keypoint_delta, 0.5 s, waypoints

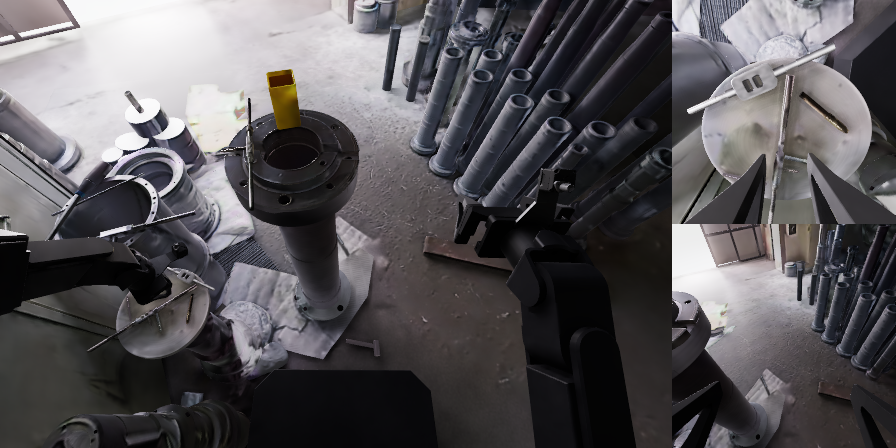R 245 384 262, -1 37 93, 100 4 -1, 99. L -415 699 226, -1 100 4, 69 4 -72, 32. Base. Camera 784, 0 86 50, 100 0 0

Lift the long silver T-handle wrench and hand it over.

L467555477494502494498500509
